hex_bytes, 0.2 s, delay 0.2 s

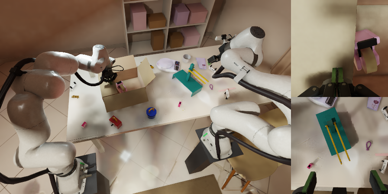R 448 692 775, -12 89 43, 97 0 25, 85. L -273 942 819, 4 100 1, 95 -4 32, 0. Camera 1084, 0 81 59, 100 0 0

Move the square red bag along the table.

8008008008008008000126A27ED7C28147F69459D1
